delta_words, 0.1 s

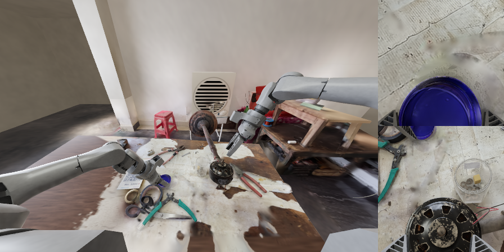R 220 403 434, -43 90 -9, 27 22 94, 61. L -163 646 417, 28 90 32, 75 0 -66, 84. Base. Camera 667, 0 50 87, 100 0 0

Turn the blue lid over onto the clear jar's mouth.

R right 0 tipaway 0 open 1 L right 1 up 4 near 1 tipaway 0 close 4 B500500500
